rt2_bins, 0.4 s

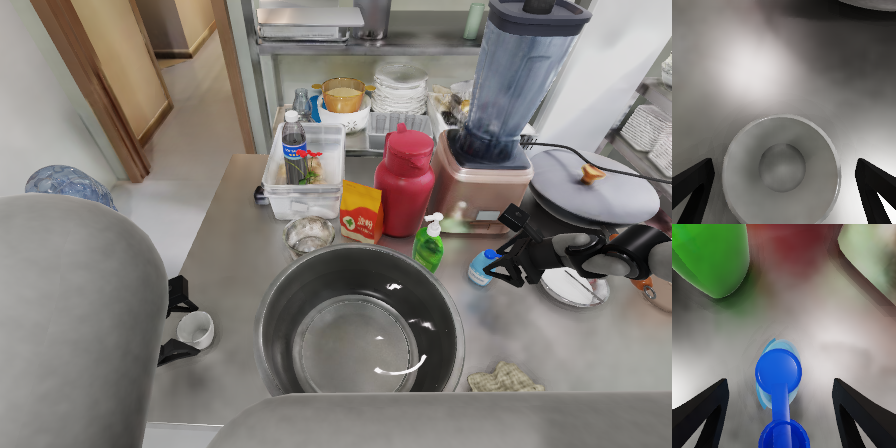R 498 -290 81, 43 47 -77, 74 -67 0, 64. L 362 325 51, 19 -62 -76, -95 -31 1, 89. Base. Camera 67 56 645, 69 -1 -72, -1 -100 0

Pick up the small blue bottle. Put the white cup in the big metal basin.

0 132 132 123 128 127 128 86 129 122 122 127 128 128 2 128 128 128
